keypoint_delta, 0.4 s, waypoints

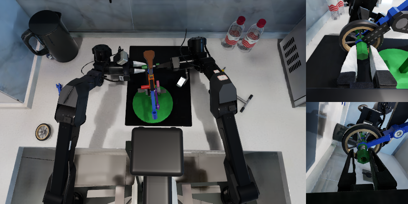R 19 793 441, -99 5 -11, 0 -93 -36, 19. L -52 794 433, 99 15 8, 8 1 -100, 16. Camera 929, -1 95 32, 100 1 0

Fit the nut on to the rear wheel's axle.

R500500500500484494500519507 L500500500499500516502500484
